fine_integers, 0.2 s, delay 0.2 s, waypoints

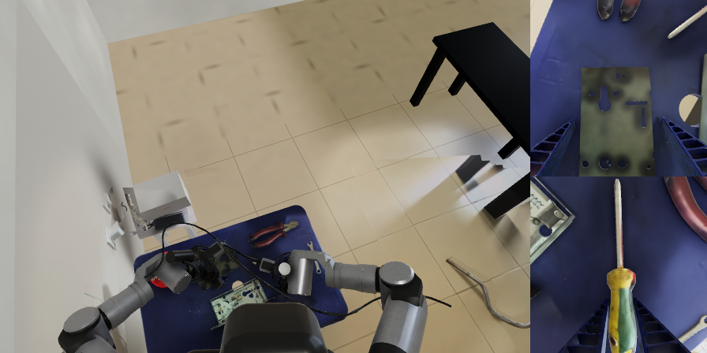R 365 -94 30, 24 16 -96, 93 -31 18, 30. L 402 146 18, 31 -45 -84, -82 -57 1, 103. Camera 50 -15 1295, 49 -1 -87, -3 -100 0
36505,-9422,2978,24905,18333,4590,2992,40215,14648,1848,24606,-12831,7342,10266

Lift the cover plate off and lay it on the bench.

36440,-9426,1994,24906,18332,4556,0,40007,15347,7144,24555,-12945,7378,10340
